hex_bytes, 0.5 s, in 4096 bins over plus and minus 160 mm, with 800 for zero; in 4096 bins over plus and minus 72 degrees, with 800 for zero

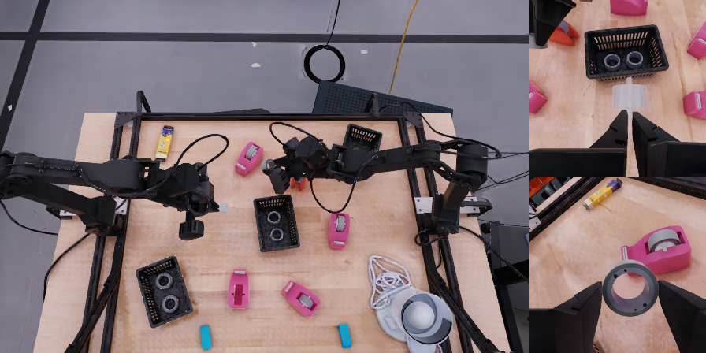R 44 952 443, -77 58 27, 55 36 75, 42. L -100 886 299, 65 76 1, 2 0 -100, 3. Camera 1060, 2 92 40, 100 -3 0

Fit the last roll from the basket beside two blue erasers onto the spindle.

81A3A87F899F98B614FFF800800800800800800FFF
